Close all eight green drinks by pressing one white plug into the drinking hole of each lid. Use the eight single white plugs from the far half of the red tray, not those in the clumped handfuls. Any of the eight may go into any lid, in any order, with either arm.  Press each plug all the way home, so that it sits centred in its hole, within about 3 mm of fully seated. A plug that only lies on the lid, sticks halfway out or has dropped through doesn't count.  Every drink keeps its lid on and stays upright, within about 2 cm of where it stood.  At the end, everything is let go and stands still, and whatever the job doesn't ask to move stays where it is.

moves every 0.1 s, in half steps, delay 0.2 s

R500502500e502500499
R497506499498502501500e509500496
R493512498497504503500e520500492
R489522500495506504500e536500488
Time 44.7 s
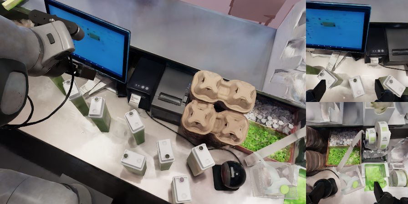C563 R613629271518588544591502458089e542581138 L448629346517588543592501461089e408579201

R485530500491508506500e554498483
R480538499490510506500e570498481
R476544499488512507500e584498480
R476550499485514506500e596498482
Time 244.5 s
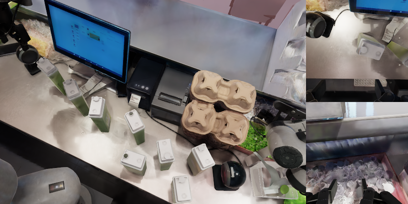C563 R629708345540565565584502446039e639603211 L377652386492598482591500459089e417557287

R514494475497516497500
R510494477497512497500
R507492480499510496500
R507492480499510496500
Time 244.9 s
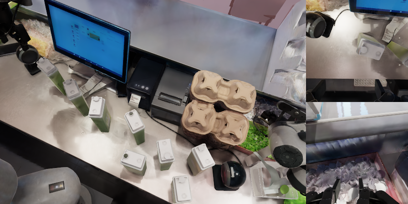C563 R632709345542565563582502443037e639602211 L377652386492598482591500459089e417557287

R507492480499510496500
R507492480496510495500
R503492481497508497500
R503490486499504496500
R502490493
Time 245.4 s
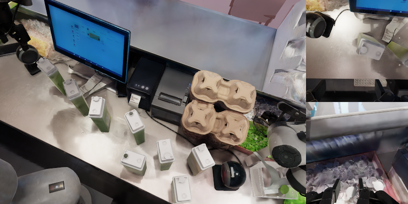C563 R632709343545565561580501440037e638601211 L377652386492598482591500459089e417557287

R501494497
hold
hold
hold
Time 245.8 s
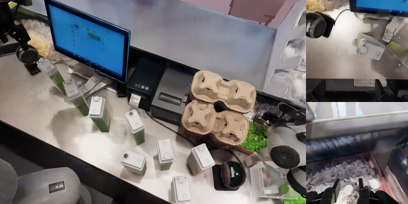C563 R633707342546565561580500440037e637599211 L377652386492598482591500459089e417557287

R499502503
R499502503
R499502503
R499502503
R499502503
R499502503
R499502503
R499502503
R499502503
R499502503
R499502503
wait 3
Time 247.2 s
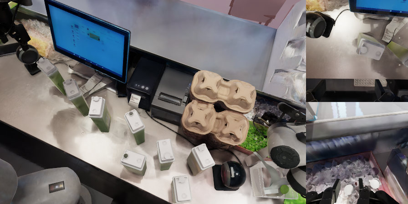C563 R632708342546565561580500440037e637599211 L377652386492598482591500459089e417557287

hold
hold
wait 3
R499504503
R499510503
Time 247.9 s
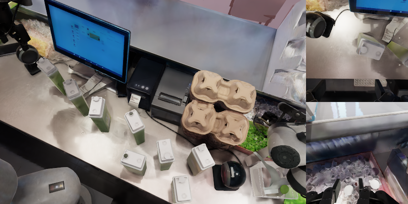C563 R632708342546565561580500439037e637599211 L377652386492598482591500459089e417557287

R499514503
R499516503
R501518502
R503520501
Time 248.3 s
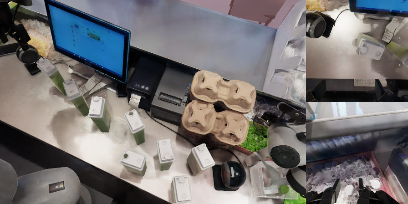C563 R632708342545565561580501440037e638600211 L377652386492598482591500459089e417557287

R503520501
R503518501
R503516503
R503512503
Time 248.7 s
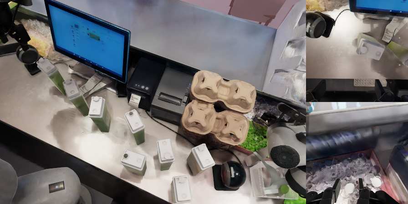C563 R632710342545566560580501439037e638601211 L377652386492598482591500459089e417557287

R503510503
R503510503
R503508503
R501508504
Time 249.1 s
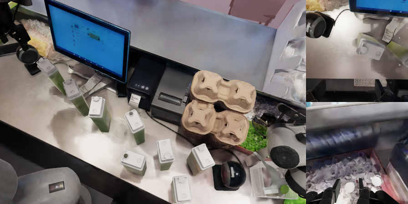C563 R632710342545566561580501440037e638602211 L377652386492598482591500459089e417557287

R500506504501502497463
R500502504500502500463
R499500503501502502466
R501498502501502502475
